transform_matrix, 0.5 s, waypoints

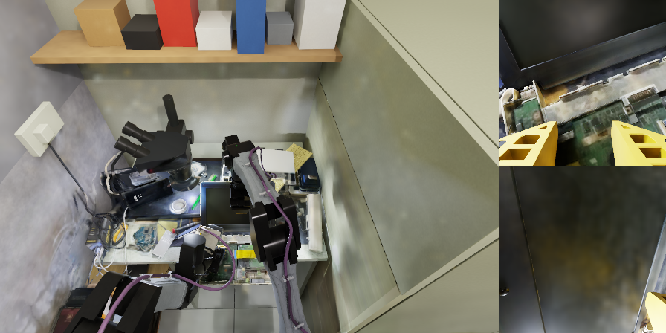R 469 -24 101, 15 -1 -99, -99 -2 -15, 93. L 321 64 33, 76 -27 -60, -36 -93 -4, 37. Camera -59 -42 830, 67 -1 -74, -1 -100 0
right matrix: 0.015 -0.989 0.149 0.469 -1.000 -0.018 -0.013 -0.024 0.016 -0.148 -0.989 0.101; gripper: 0.093
left matrix: 0.546 -0.362 0.755 0.321 -0.250 -0.931 -0.266 0.064 0.800 -0.044 -0.599 0.033; gripper: 0.037

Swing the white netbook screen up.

right matrix: 0.011 -0.985 0.171 0.445 -1.000 -0.012 -0.006 -0.026 0.008 -0.171 -0.985 0.125
left matrix: 0.563 -0.361 0.743 0.317 -0.254 -0.932 -0.260 0.064 0.786 -0.043 -0.617 0.022; gripper: 0.036
